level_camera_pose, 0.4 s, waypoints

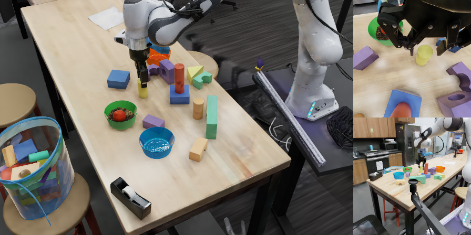R -129 912 1175, 2 100 0, -28 0 96, 63. Camera 986, 0 69 73, 100 0 0
R468728544502600500472500596063

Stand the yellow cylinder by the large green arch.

R467732543500600500473500596023
